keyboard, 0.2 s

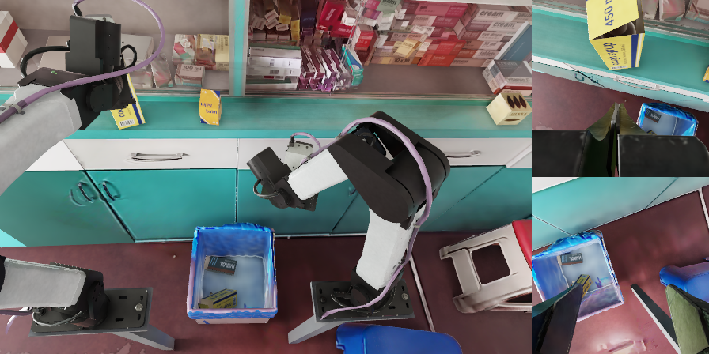R 140 756 411, 30 72 62, 95 -14 -29, 86. L -265 509 490, -27 57 78, 96 6 29, 0. Camera 1611, 8 85 52, 100 -9 0

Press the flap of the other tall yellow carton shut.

R> d30 r42 w17 L> d3 f8 w9 i3 q2 j1
